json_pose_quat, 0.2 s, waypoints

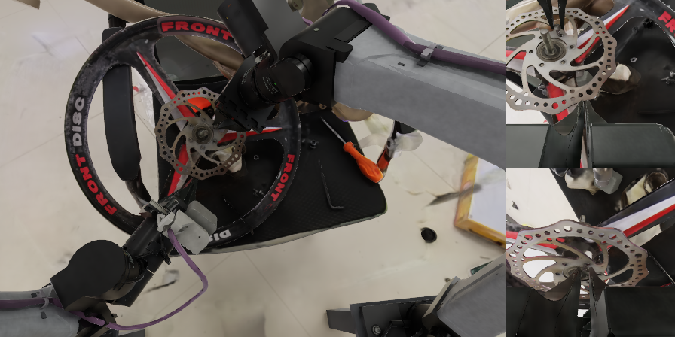R 344 10 630, 42 35 -84, -42 -74 -52, 8. L 251 66 583, 81 -59 -5, -53 -68 -51, 2. Camera 57 3 1044, 42 -8 -90, -9 -99 5
{"right": {"position": [0.344, 0.010, 0.630], "rotation": [0.236, -0.920, 0.270, -0.158], "gripper": 0.008}, "left": {"position": [0.251, 0.066, 0.583], "rotation": [0.033, 0.607, -0.397, 0.688], "gripper": 0.002}}

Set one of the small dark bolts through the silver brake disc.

{"right": {"position": [0.340, 0.012, 0.628], "rotation": [0.237, -0.920, 0.269, -0.159], "gripper": 0.000}, "left": {"position": [0.251, 0.065, 0.584], "rotation": [0.027, 0.608, -0.398, 0.687]}}
